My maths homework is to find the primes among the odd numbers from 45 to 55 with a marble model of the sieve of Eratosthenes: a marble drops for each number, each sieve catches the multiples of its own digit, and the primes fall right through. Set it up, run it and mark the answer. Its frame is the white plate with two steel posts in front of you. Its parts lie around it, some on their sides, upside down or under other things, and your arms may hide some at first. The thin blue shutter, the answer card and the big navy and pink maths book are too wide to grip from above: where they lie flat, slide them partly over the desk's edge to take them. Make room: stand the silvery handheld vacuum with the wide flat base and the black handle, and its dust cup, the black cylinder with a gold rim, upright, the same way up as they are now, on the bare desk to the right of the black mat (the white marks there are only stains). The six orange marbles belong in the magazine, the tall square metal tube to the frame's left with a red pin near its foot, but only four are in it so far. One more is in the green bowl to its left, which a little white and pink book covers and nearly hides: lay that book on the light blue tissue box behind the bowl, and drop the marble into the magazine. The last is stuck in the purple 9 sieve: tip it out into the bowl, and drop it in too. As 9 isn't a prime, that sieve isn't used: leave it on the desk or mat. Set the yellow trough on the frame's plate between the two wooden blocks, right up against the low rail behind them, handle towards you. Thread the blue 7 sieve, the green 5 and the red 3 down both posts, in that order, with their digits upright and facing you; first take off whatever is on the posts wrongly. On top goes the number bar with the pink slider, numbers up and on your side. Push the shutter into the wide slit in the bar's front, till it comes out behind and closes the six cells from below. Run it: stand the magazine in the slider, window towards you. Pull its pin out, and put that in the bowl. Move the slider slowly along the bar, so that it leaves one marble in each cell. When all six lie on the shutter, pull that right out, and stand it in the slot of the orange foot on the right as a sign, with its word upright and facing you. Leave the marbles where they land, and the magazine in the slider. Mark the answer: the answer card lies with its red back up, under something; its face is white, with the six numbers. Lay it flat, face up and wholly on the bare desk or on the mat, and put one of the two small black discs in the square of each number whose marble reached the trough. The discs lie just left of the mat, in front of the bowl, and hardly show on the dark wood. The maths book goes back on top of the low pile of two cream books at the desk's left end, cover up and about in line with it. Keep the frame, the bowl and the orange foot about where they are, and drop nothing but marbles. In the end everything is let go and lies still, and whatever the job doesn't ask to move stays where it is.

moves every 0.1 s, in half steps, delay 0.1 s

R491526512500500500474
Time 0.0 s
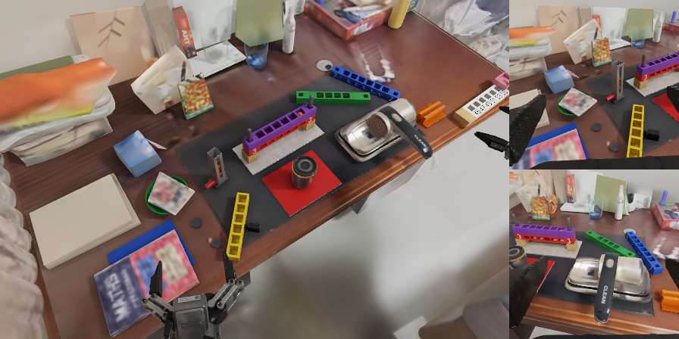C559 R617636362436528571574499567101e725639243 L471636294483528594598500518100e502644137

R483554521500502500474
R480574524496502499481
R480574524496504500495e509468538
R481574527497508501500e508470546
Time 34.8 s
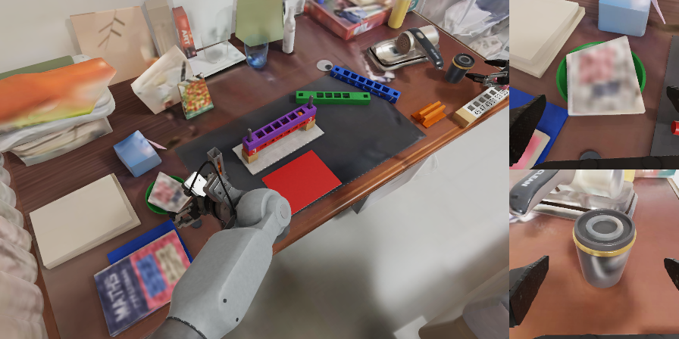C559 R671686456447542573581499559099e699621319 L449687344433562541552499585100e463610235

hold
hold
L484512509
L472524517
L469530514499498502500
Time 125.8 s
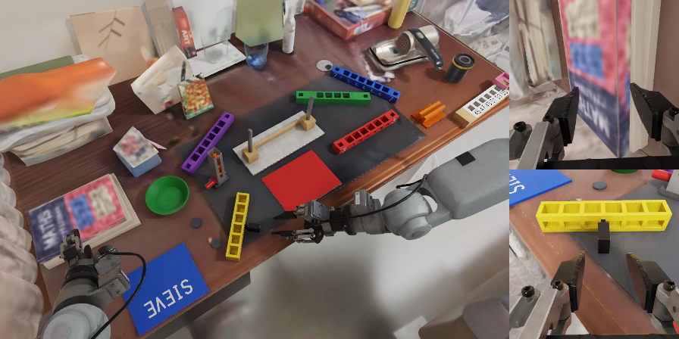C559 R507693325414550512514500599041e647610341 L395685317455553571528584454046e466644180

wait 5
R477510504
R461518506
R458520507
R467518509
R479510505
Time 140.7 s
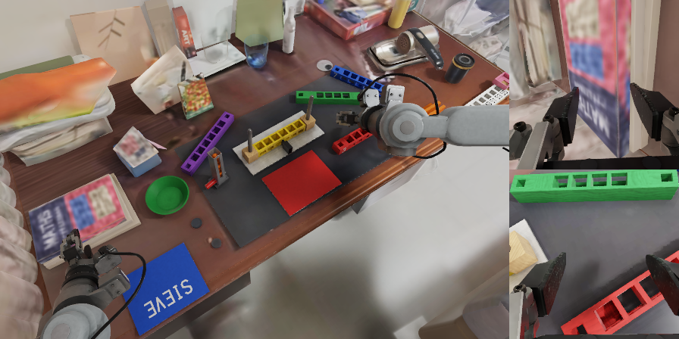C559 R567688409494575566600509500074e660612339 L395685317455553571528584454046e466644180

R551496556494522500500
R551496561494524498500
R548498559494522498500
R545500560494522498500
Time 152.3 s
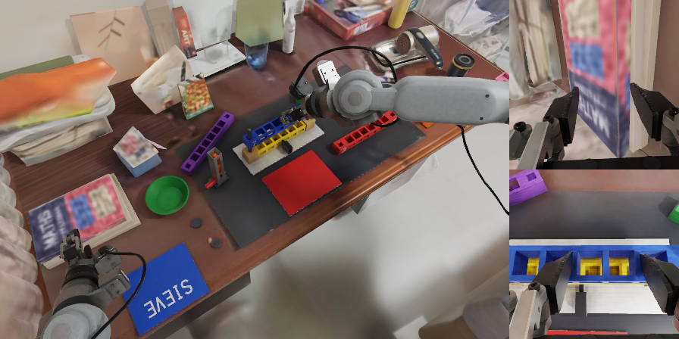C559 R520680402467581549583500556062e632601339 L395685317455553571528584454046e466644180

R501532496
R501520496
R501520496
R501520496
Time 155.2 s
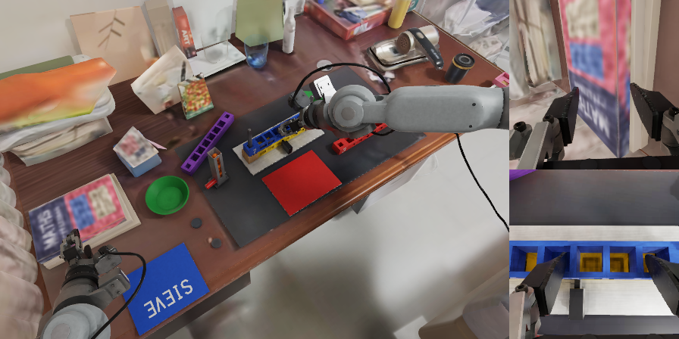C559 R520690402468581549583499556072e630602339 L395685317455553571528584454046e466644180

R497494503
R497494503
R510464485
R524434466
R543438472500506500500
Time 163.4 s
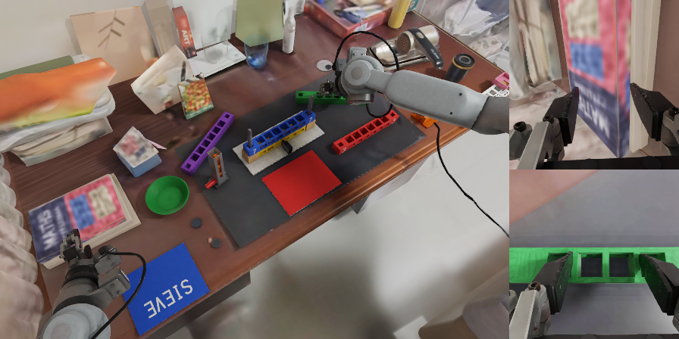C559 R560697440503582557600500496062e632621342 L395685317455553572526585454047e466643179

R499444502502498501490 L557482509500522511508
R507434503503490503490 L555484507500520511500
R519430495502484505490 L562482507501522515500
R523430496504486506490 L557484507499522514500
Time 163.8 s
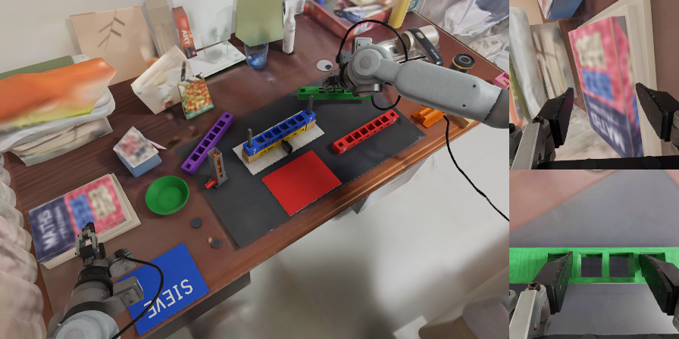C559 R562688439500583556600500501062e637617342 L406681318461549578512587452056e467636175

R517432489503484508490 L555488507499520513500
R518432481502480511490 L555484508501520513500
R532422484506480513490 L560486506501522515500
R519446490505488508490 L537494504499512508500
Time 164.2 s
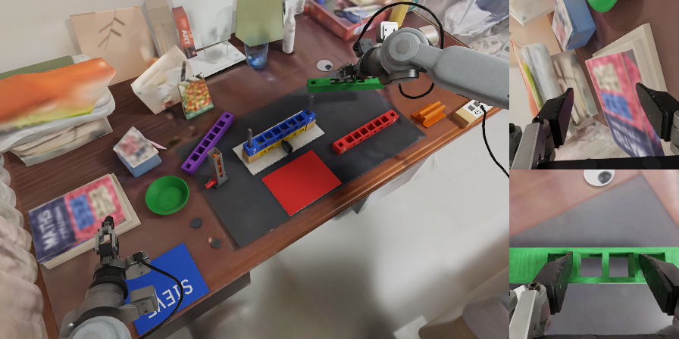C559 R567676436488582557599506512062e652612340 L417676320469544584495588452056e467628171

R511452483503488510490 L537496504499512508500
R513442473503484514490e566470479 L549488506502516511500
R532422478504486517490e583466470 L560484506503520514500
R518448486505490510490 L540496503501514509500
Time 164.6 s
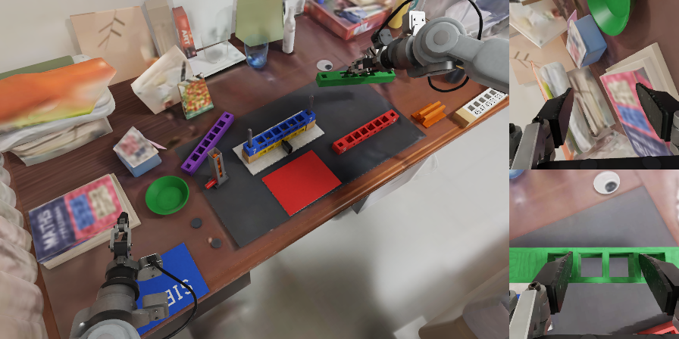C559 R571666433476579556597514522062e665609337 L425673321474541587483587454056e468622170

R514454480503490510490 L537496504501512509500
R518446470503488514490 L547488505501516513500
R526424472505488521490 L559484508502520516500
R514448482504492512490e542480474 L537492504501512509500
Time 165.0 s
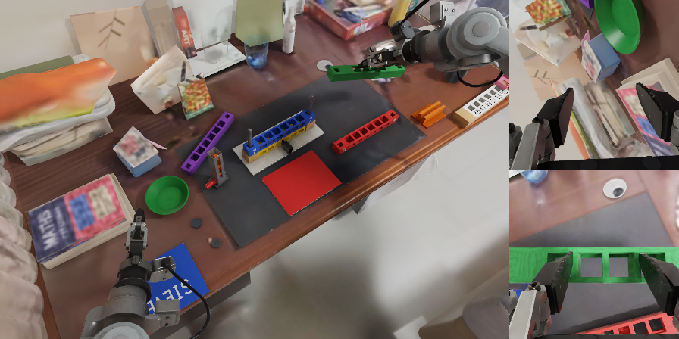C559 R576657428464576554593522530062e677607332 L434671323480537591471586458056e468617169

R513452477502492511490e539478472 L538494502503512510500e502474501
R517444468502488516490 L549488506505516515500
R530430467503490520490 L560486506504518517500
R517454479502494511490 L539490504503510508500
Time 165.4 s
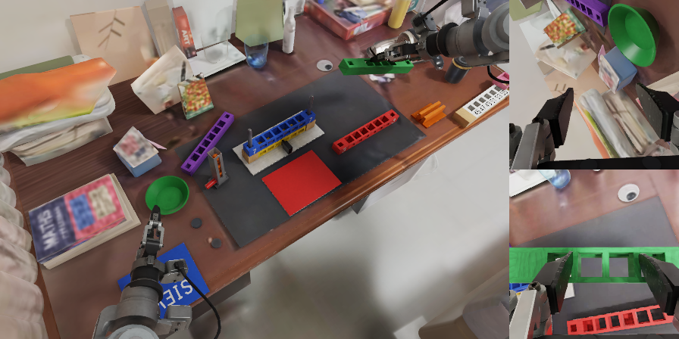C559 R580648422453572552588532536062e687605326 L442668324486533593459584464056e469613169

R510452474501492513490 L537492504503510510500
R514444463502490518490e544496464 L547488505503516514500
R527430463503490520490e552496456 L559484508505518515500
R514454475502494511490 L537490504503510508500
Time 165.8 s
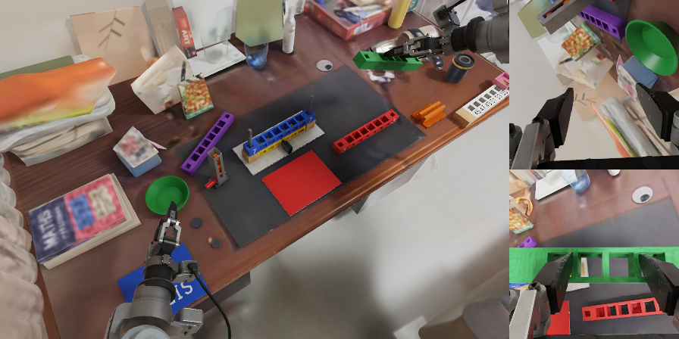C559 R583639416442566548581541541062e696606320 L451665325492530595448580471056e469610169

R513460473500494511490 L538492502505510510500e500484504
R514450458500490517490 L547486505507514516500
R524436456501490520490 L559484508507518516500
R517460472502494511490 L536488506505510508500
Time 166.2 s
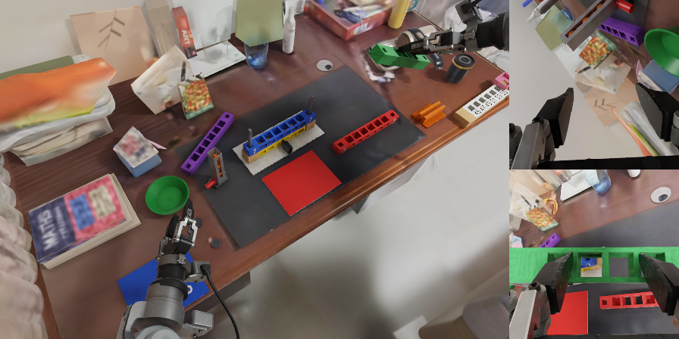C559 R586630409432560543573550546062e702604313 L459662326498525597438576479056e469608169

R511466466503492510490 L536488506505510510500
R505462448501488513490 L551484507507514516500
R508450441501486515490 L561480509511516517500
R492468437502484511490 L562480507511516515500
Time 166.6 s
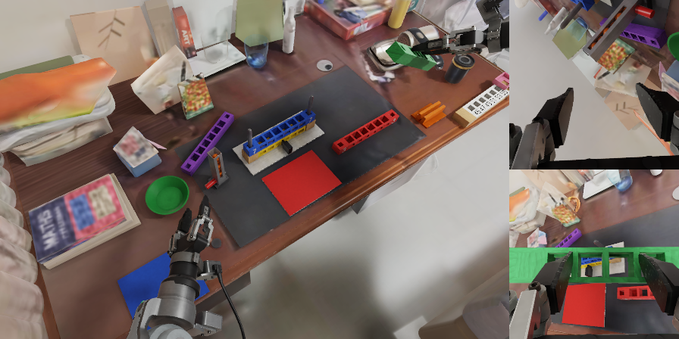C559 R587623399424553537564557551062e707598305 L468659327504521598429570488056e469608169

R479488438503484503490 L562480507511516515500e498500506
R467496431503480503490 L559480508511516517500e496504505
R459506441503482497490 L559482508511514517500
R452520451503484493490 L559480508511514515500
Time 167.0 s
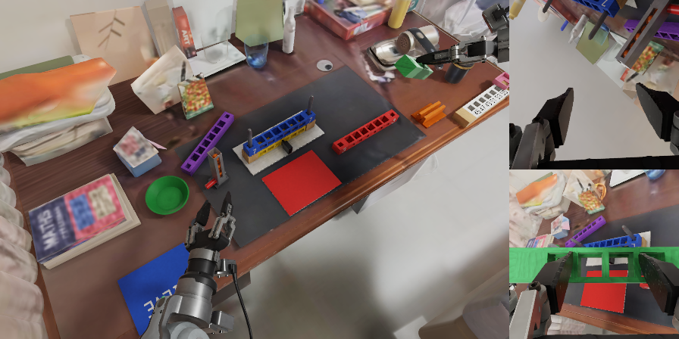C559 R583621387418550528556559559062e708592300 L479655329513514598421561501056e468610170

R446526451504482491490e470448505 L560480506511514515500
R467514470504490495490e475450497 L535488505507508509500
R469518475503490493490 L536486506509508510500
R457524468502486490490 L547484505511510515500
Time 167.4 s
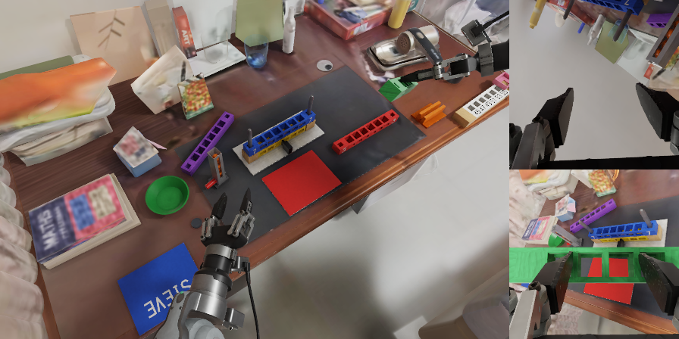C559 R574625379418553521552555565062e703584301 L489652330519509598415552512056e468616170

R444530461502484488490 L557480507513512516500
R464516475502490494490e463454503 L536486506508508507500
R465516474502490494490e457448500 L535482505510506508500
R458524471504488491490 L545478507513508516500
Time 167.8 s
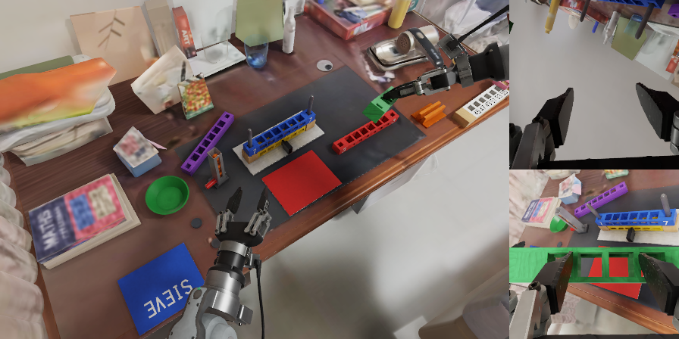C559 R566630373420558514549552570062e696576303 L497649331525505597412543521056e468625170

R445528459502484490490 L559476508515512517500
R465518474500488494490 L536482506510508508500
R467508468501486496490e459464501 L535484505510506506500
R458506458503482499490e451460500 L547482505514508514500
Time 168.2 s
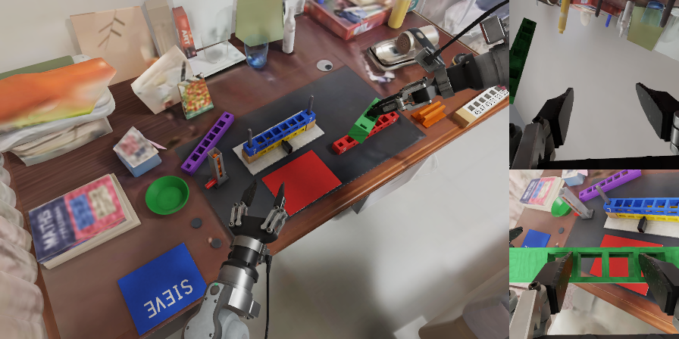C559 R558635366422562506545549574062e687569306 L506646332531500595410532529056e468636171

R452510447503478497490 L560480506516512515500
R474508468501488498490 L537484504510508508500e506544513
R489500489 L541482505511508511500
R498496499e476472484 L559476508517510517500
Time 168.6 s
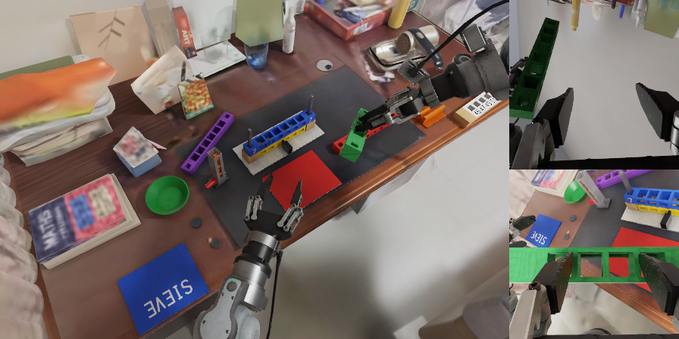C559 R551637359423563499538548579062e680564306 L514643334536495593409520537056e469645174

R496496499e470466482 L558478505516510513500
L556478505516510513500
R502496501 L557478507518508515500
R500494500 L556478505516508513500
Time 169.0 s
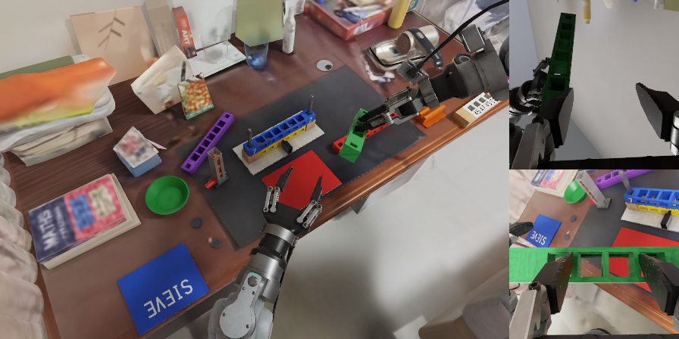C559 R551637359423563499538548579062e676560304 L525639335543489590410505544056e470654179

R498494499e478476485 L533486502510506506500
R498496499e472472483 L527488502509504505500
R501496503 L526490504509504505500
R501496503 L526490504509504505500
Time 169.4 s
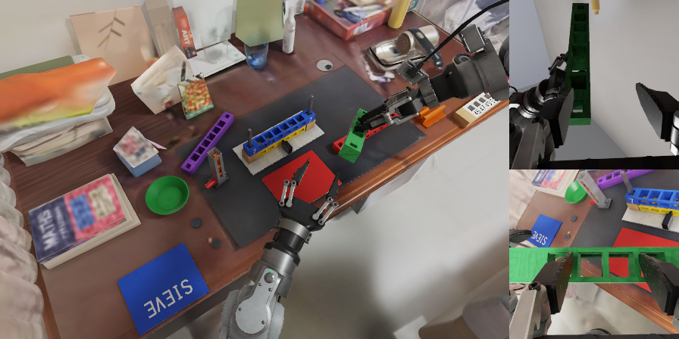C559 R551637359423563499538548579062e673557303 L532636336547485587412496547056e471659183

R500494500 L523492502507504505500
R498494499e481482488 L518494503505502504500
R498494499e477480487 L516494502505502504500
L514494501505502504500
